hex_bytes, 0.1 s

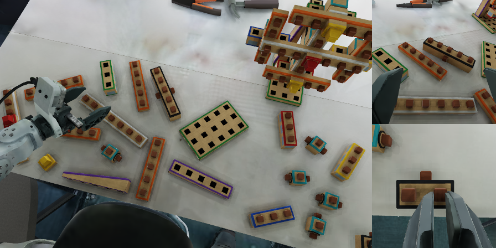R 414 605 -26, 17 86 48, 98 -8 -20, 13. L -202 532 276, 63 35 69, 76 -14 -63, 82. Camera 687, 0 92 38, 100 0 0

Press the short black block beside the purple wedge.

84B8127CB7A081C785FFF7F386C84B78F7C97A6016
